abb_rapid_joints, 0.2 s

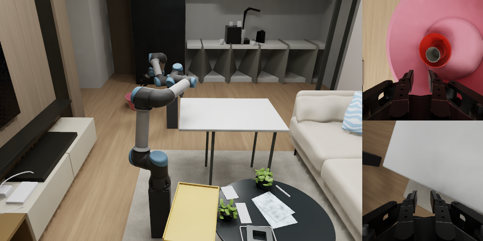R joints -114 -79 80 -114 -85 47, 126 -181 -212, 7 39 -92, 36 -87 -34, 24. L joints -73 -28 74 -135 -59 -1, -468 1482 -734, -49 -17 -86, 82 25 -52, 26. Camera 172 -2320 619, -2 89 -45, 100 2 0
T_ROB_R: MoveAbsJ [-113.9,-78.9,79.6,-113.5,-84.5,47.0], vmax, fine, tool0;
T_ROB_R: g_MoveTo 24.0;
T_ROB_L: MoveAbsJ [-73.0,-27.9,74.0,-134.8,-58.8,-0.8], vmax, fine, tool0;
T_ROB_L: g_MoveTo 25.8;

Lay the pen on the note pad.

T_ROB_R: MoveAbsJ [-123.8,-78.4,78.4,-109.7,-85.5,46.8], vmax, fine, tool0;
T_ROB_R: g_MoveTo 24.1;
T_ROB_L: g_MoveTo 25.9;
